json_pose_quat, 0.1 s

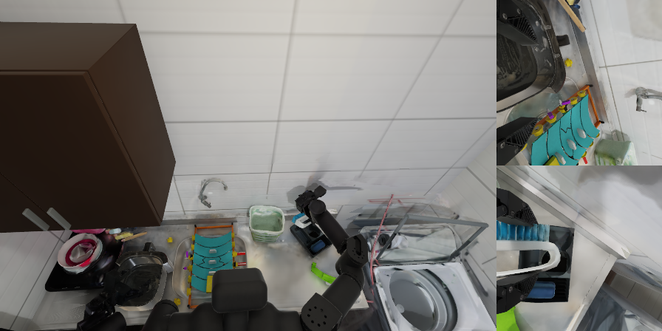R 579 -402 218, 14 -30 -94, -82 -57 6, 65. L 264 447 231, 74 -30 -60, -39 -92 -2, 103. Camera -107 -14 1352, 70 -3 -72, -1 -100 3
{"right": {"position": [0.579, -0.402, 0.218], "rotation": [0.104, 0.875, -0.454, 0.134], "gripper": 0.065}, "left": {"position": [0.264, 0.447, 0.231], "rotation": [0.078, 0.876, -0.182, 0.440], "gripper": 0.103}}

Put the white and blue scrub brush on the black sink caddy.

{"right": {"position": [0.608, -0.419, 0.174], "rotation": [0.135, 0.845, -0.483, 0.186], "gripper": 0.025}}
